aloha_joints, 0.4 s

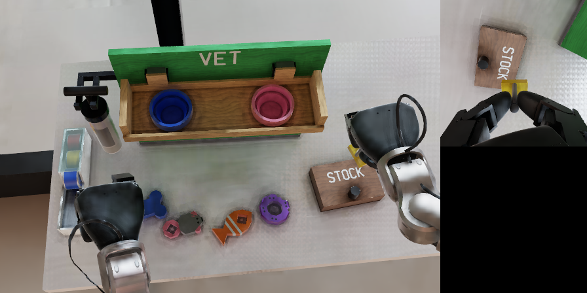R joints -43 -65 63 -14 -23 46 1, 341 -200 122, 17 -8 -98, 93 33 13, 6, tips -10 78 124, -10 92 123, -47 42 59. L joints -21 50 -64 -24 68 76 -11, 286 192 95, 30 24 -92, 95 -13 28, 5, tips 4 78 121, 5 90 127, 45 42 55. Camera 51 56 776, 43 -4 -90, -10 -100 0
[-0.368, 0.871, -1.114, -0.426, 1.179, 1.320, -0.190, 0.05, 0.004, 0.078, 0.121, 0.005, 0.090, 0.127, 0.045, 0.042, 0.055, -0.749, -1.143, 1.093, -0.250, -0.399, 0.802, 0.017, 0.06, -0.010, 0.078, 0.124, -0.010, 0.092, 0.123, -0.047, 0.042, 0.059]

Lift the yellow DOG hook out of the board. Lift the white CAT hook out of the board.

[-0.386, 0.826, -0.903, -0.442, 1.106, 1.405, -0.550, 0.00, 0.004, 0.078, 0.121, 0.005, 0.090, 0.127, 0.045, 0.042, 0.055, -0.760, -1.099, 1.042, -0.085, -0.242, 0.679, 0.100, 0.00, -0.010, 0.078, 0.124, -0.010, 0.092, 0.123, -0.047, 0.042, 0.059]
